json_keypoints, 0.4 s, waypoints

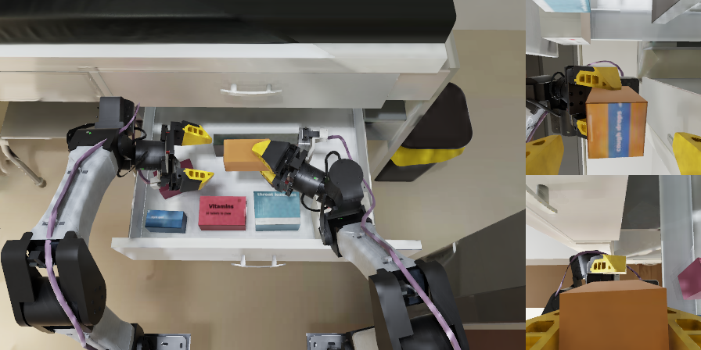R 366 -22 211, 49 87 -1, 1 -2 -100, 46. L 362 80 208, 8 -96 -28, 100 9 -3, 70. Camera 48 -24 920, 36 -1 -93, 0 -100 1
{"right": {"points": [307.1, -126.8, 212.3, 365.7, -21.8, 244.5, 366.4, -22.8, 178.0]}, "left": {"points": [351.9, 194.6, 241.5, 406.9, 83.9, 207.2, 317.2, 75.4, 209.5]}}

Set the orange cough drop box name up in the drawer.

{"right": {"points": [320.8, -90.8, 210.5, 369.8, 18.8, 220.3, 370.0, 18.6, 199.6]}, "left": {"points": [351.1, 194.0, 252.1, 408.2, 83.0, 222.2, 317.8, 74.1, 220.7]}}
